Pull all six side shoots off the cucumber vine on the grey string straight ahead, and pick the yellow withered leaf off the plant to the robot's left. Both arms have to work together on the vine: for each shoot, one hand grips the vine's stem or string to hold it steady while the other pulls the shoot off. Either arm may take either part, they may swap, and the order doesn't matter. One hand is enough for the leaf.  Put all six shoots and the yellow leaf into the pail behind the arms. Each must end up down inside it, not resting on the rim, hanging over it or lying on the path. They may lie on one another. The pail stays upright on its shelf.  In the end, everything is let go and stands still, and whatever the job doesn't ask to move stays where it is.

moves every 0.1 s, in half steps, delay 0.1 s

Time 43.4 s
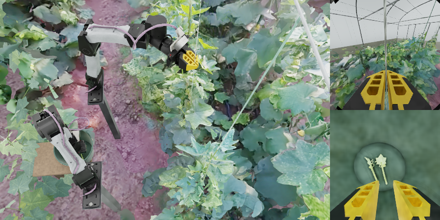C563 R377861381494598518597501523029 L523705398577499436436500423003

R500370468493498496500
R504382447486500491500
R511424451485500489500
R515462465487502489500
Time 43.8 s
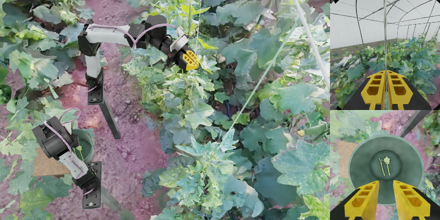C563 R374841380492598520597503526029 L523705398577499436436500423003

R521492473488504490500
R517498480492502493500
R507496490
R504496495
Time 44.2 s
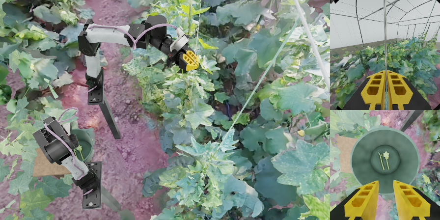C563 R376841376495599515597501525029 L523705398577499436436500423003

R503494499
R499494502
R499494504
R498496506
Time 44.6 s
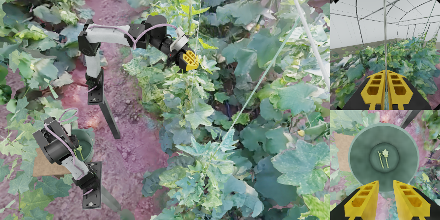C563 R376840376496599514597500524029 L523705398577499436436500423003

R498496506
R499498504
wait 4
R501498509
R511494525506500495500
R524486550513500492500
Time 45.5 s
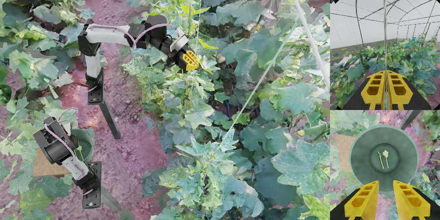C563 R376840376496599515597501525029 L523705398577499436436500423003

R547478578519500485500
R574470603524500476500
R598462620527498467500
R626454626526496458500
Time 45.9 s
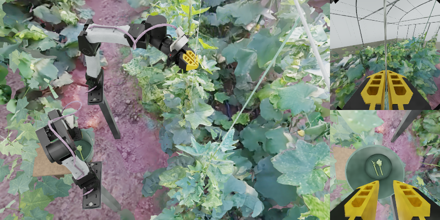C563 R384835391503596527597492521029 L523705398577499436436500423003

R656448623521496446500
R687442612516500438500
R713434595506502428500
R736426571497506424500
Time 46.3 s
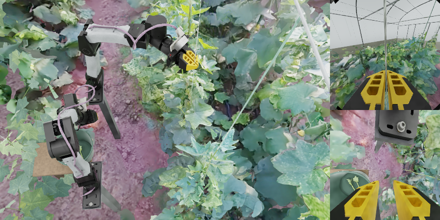C563 R410823412527588540593466513029 L523705398577499436436500423003

R748418545486510420500
R754414512475514421500
R753412482464518423500
R744412452455522429500
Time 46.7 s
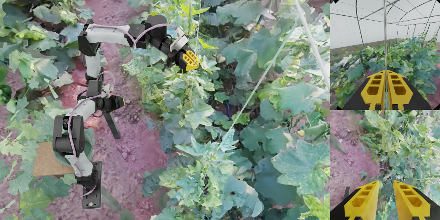C563 R450808418560573532576435505029 L523705398577499436436500423003

R726412429449526437500
R702416413446528447500
R675422405445530455500
R647434402446528464500
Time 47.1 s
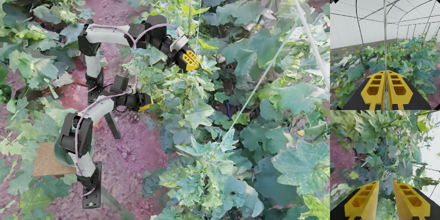C563 R485793407582556507556418508029 L523705398577499436436500423003

R615448409452526474500
R586464427460522481500
R557478453470514488500
R533494477479508493500
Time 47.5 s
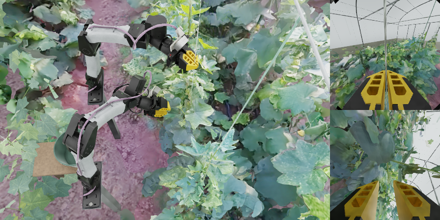C563 R500784394588546488548414518029 L523705398577499436436500423003

R518504491487504496500
R514510496490504497500
R511510497492504498500
R511512497494504498500
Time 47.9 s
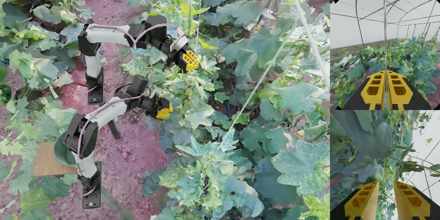C563 R501784393588545486547414521029 L523705398577499436436500423003

R511512499496504499500
R511508499
R509502499
R506494500
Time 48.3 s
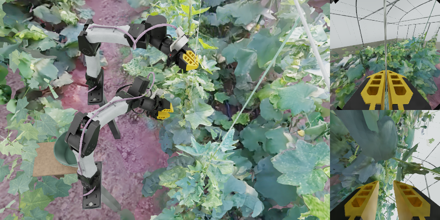C563 R502786393588545484548415523029 L523705398577499436436500423003

R504494501
hold
hold
hold
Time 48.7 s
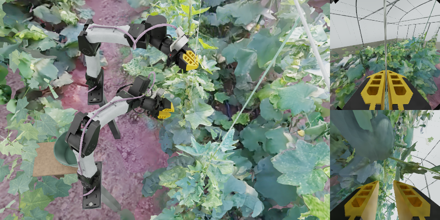C563 R502785393588544484547414522029 L523705398577499436436500423003

hold
R520516498502498501513
R541528496502498501513
R559538494502496501507
R560546496501494504500
